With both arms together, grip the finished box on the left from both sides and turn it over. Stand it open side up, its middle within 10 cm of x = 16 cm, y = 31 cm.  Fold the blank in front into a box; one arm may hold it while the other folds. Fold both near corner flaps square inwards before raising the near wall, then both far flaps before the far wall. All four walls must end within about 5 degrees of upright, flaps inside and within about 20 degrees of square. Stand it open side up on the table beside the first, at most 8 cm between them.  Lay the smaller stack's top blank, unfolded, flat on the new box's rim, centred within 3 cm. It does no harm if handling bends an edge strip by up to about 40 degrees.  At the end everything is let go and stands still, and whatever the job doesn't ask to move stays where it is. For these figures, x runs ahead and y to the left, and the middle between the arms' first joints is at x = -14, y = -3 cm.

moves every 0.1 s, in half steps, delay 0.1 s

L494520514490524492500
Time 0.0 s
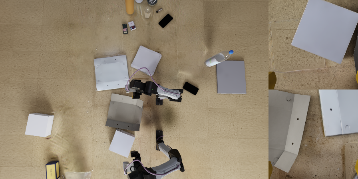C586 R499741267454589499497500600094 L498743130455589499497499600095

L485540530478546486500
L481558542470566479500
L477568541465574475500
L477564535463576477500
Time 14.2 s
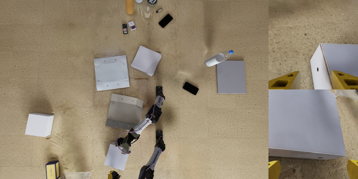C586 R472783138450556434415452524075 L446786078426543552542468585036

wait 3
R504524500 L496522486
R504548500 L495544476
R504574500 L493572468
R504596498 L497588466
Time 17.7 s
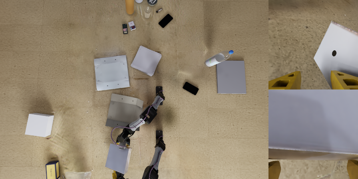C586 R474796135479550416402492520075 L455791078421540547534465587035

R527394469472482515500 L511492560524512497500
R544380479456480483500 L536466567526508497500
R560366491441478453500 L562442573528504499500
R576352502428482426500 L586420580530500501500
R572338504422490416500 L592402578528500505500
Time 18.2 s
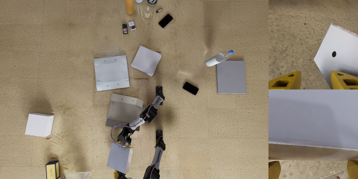C586 R482796137494544410403519516075 L462788081420540545530462587035

R566336507424502410500 L594412576528500507500
R558338511428510408500 L596434574528500505500
R550350517438516405500 L598458576530498503500
R544356517446518403500 L596468576530498503500
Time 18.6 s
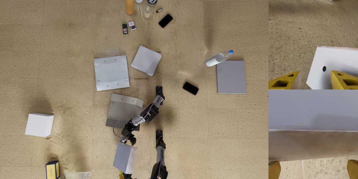C586 R494790141507521403429570510075 L475777083415536539525462589035

R540368515460518403500 L586474580530502505500
R542378513470516403500 L574476584530508507500
R542396509478514399500 L562478585530512507500
R542422507486512396500 L554478585530514507500
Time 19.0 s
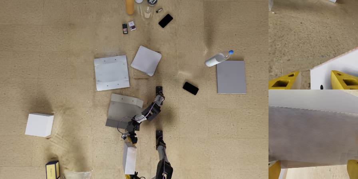C586 R501778145506506400472596504075 L487778085413536534519461590035

R532452505495508388500 L542472579528512507500
R524474503499506384500 L534466573526512509500
R518478498500504406500 L523466565522512508500
R518480496500502428500 L517468560522510508500
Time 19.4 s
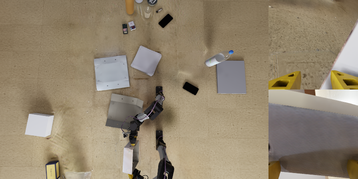C586 R502775147501502400524597503075 L492778087414537535519460589035

R516480498499500458460 L511468548518508510500
R514482500498500480460 L509468540514506510500
R516484500498498490460 L509468542514508510500
R518486500500498496464 L507468544514508510500
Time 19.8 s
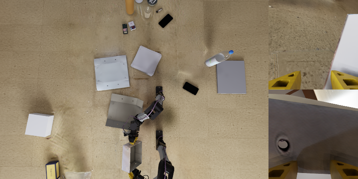C586 R502775147500502400540592502027 L492778087414537535519461590035

R518486498500496498473 L507470544516508508500
R516484498498496500495 L507470544516508508500
R516482498 L507470544516508508500
R516482498 L507470544516506508500
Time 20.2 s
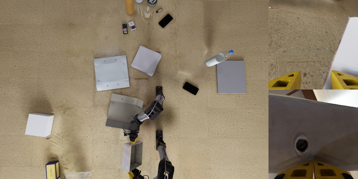C586 R502775147500502400541591502000 L492778087414536535520461590035

R516482498 L507470544516506508500
R516482498 L507472542516506508500
R516482498 L507472544518506506500
R516482498 L507476544518508506500
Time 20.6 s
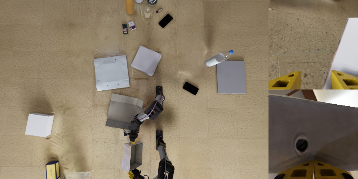C586 R502775147500502400542591502000 L492777087413536534520462590035

R516482498 L507476544518506506500
R512484498498498500500 L507484542518504488500
R510486498498498498500 L509492542517502468500
R502492498502498496500 L507506544515502444500
R496498498506500496500 L505520548514504424500
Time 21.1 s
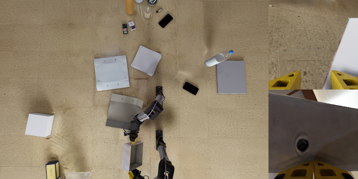C586 R502775147500502400543590502000 L491777087417544534516461590035

R486510498514502504500 L505542550516504414500
R476516497520504512500 L511568550520502408500
R462522497531504533500 L511592548522500418500
R454528495541504549500 L509598548520500428500
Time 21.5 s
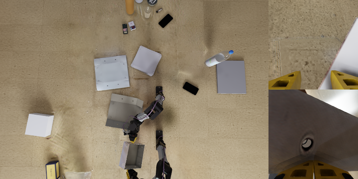C586 R499781147499513401543590511000 L486782088436569533504459591035

R450538493554496583500 L497594548517504456500
R450544491566486610500 L481586550516506480500
R454554489573468632500 L469580555518508508500
R458564489579452642500 L459578559517510526500
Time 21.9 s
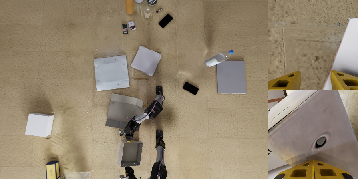C586 R488787146488538408502592538000 L482796086444577531498462593035

R472576491577438638500 L455564559519512540500
R486586494575428630500 L447546559519514552500
R506576494564426609500 L451524557517514554500
R516556488550426593500 L457510553515514552500
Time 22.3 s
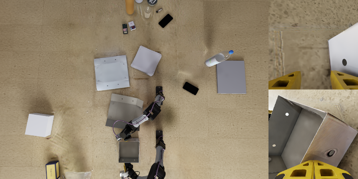C586 R480798148478561424441554560000 L477808088431566531506463593035

R520544494535444559500 L469506533509510538500
R518546504527464531500 L480508520505508524500
R520542516520480510500 L488504506504506514500
R515534528516490502500 L494498494502504508500
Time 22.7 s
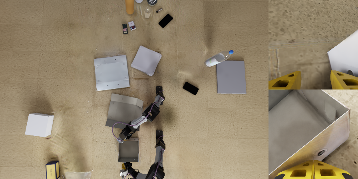C586 R480804149478567429420529552000 L473809088423555532513465593035

R511490536512496500500 L498466484
R509458544510498498500 L497434474
R509408538506498496500 L498394478
R503360530 L506366488
